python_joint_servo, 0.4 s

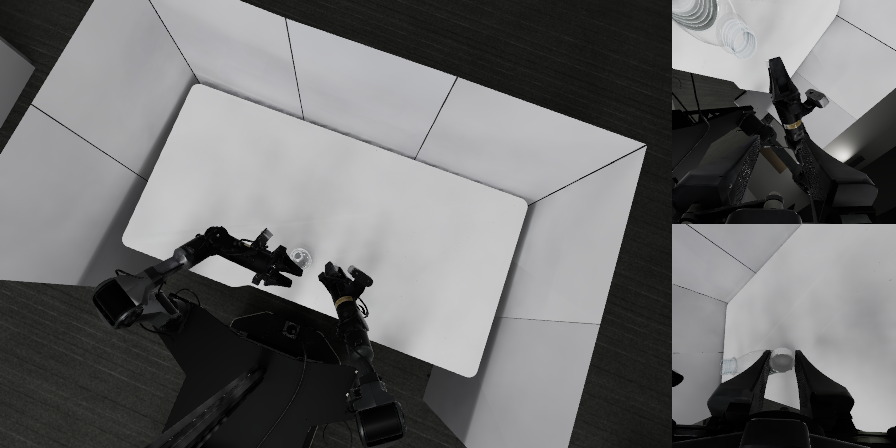R joints 37 84 -30 -21 -7 75, 284 -91 148, 58 49 -65, -7 -76 -64, 30. L joints -28 84 -50 -80 59 -14, 217 -1 263, -4 -93 -37, 61 -32 72, 50. Camera 193 -133 1446, 16 7 -98, 37 -93 0
right.servo_j([0.642, 1.460, -0.530, -0.364, -0.127, 1.306])
right.gripper.move(0.030)
left.servo_j([-0.491, 1.467, -0.875, -1.401, 1.030, -0.247])
left.gripper.move(0.050)

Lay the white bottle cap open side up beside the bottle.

right.servo_j([0.652, 1.771, -0.902, -0.121, 0.505, 1.439])
right.gripper.move(0.019)
